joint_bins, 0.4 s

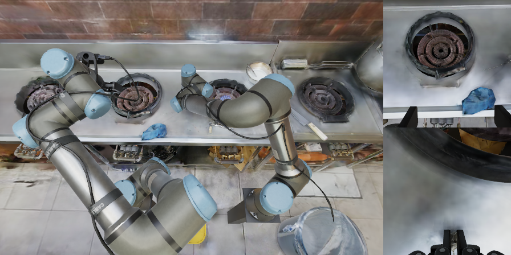R joints -47 -128 -88 -53 91 103, 588 59 15, 0 0 -100, -87 -49 1, 10. L joints -46 -54 -111 -85 73 41, 374 376 416, 45 0 -89, -1 -100 0, 88. Camera -144 24 1051, 48 1 -87, 1 -100 0

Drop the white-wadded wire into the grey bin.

128 132 130 123 128 128 0 128 128 128 128 128 128 255
